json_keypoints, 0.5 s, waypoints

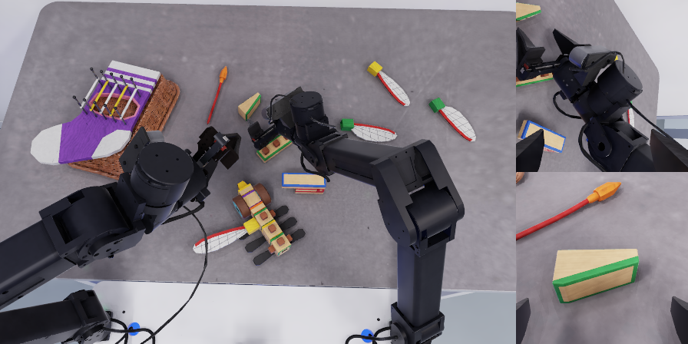R 476 -19 43, 65 57 -51, 65 -76 -1, 87. L 259 46 275, 73 -47 -50, 19 -56 81, 65. Camera -12 -14 824, 39 1 -92, 3 -100 0
{"right": {"points": [398.6, -86.3, 104.4, 441.6, 21.8, 43.6, 511.3, -58.9, 42.8]}, "left": {"points": [172.0, 102.5, 334.6, 267.3, 22.1, 309.0, 251.0, 69.1, 240.6]}}

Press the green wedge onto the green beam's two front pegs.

{"right": {"points": [407.9, -75.2, 96.8, 450.9, 33.3, 36.0, 521.5, -48.1, 36.2]}, "left": {"points": [172.0, 102.2, 334.7, 267.4, 21.9, 309.2, 251.0, 69.2, 240.5]}}
